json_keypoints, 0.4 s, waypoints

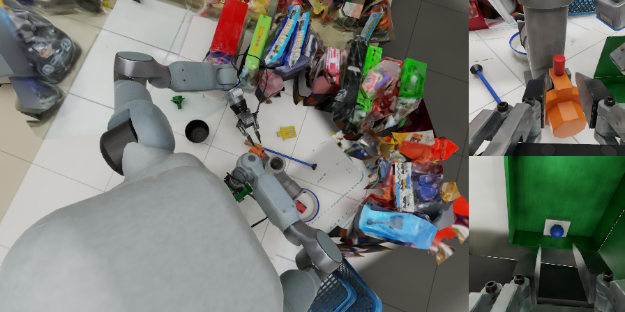R 90 62 70, -41 -11 -91, 25 -97 0, 32. L 302 169 198, -3 -92 -38, -100 3 1, 27. Camera 109 29 1191, 8 14 -99, 86 -51 0
{"right": {"points": [138.8, 75.1, 178.4, 83.1, 87.3, 69.6, 96.3, 37.3, 69.6]}, "left": {"points": [305.4, 279.4, 243.9, 278.4, 169.2, 198.4, 325.4, 167.9, 197.9]}}

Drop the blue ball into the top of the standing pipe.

{"right": {"points": [117.0, 66.3, 132.1, 61.8, 77.8, 23.2, 74.6, 29.2, 23.2]}, "left": {"points": [305.3, 279.4, 244.0, 277.9, 169.2, 198.4, 325.9, 167.9, 197.9]}}
